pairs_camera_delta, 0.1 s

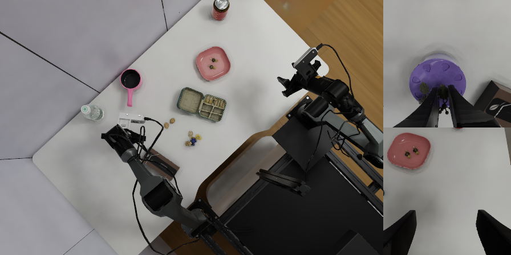R 343 -196 1221, -44 -40 80, 73 -68 5, 68. L -255 40 1349, -3 5 100, 100 7 3, 12. Camera 1436, 0 -6 -100

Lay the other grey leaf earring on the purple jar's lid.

R: position x=+0 y=+0 z=+0 rotation rx=+0.0 ry=+0.0 rz=+0.0 grip=+1 | L: position x=+1 y=+1 z=-4 rotation rx=+0.0 ry=+1.0 rz=-1.1 grip=-7
